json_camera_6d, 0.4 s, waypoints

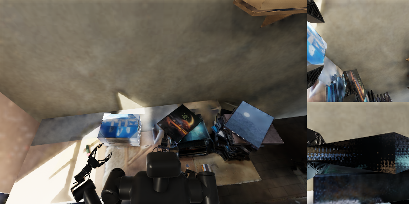R 121 250 1285, 17 -76 62, 1 63 78, 21. L -340 341 1037, 59 -61 52, 71 71 3, 81. Camera 1397, -1 -63 -78
{"right": {"position": [0.121, 0.250, 1.285], "rotation": [0.985, 0.131, -0.114, 0.006, 0.631, 0.776], "gripper": 0.021}, "left": {"position": [-0.340, 0.341, 1.037], "rotation": [0.386, -0.353, -0.852, 0.708, 0.706, 0.028], "gripper": 0.081}}

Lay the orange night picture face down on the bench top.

{"right": {"position": [0.120, 0.234, 1.265], "rotation": [0.985, 0.130, -0.113, 0.008, 0.623, 0.782], "gripper": 0.000}, "left": {"position": [-0.330, 0.347, 1.015], "rotation": [0.481, -0.207, -0.852, 0.635, 0.752, 0.175], "gripper": 0.079}}
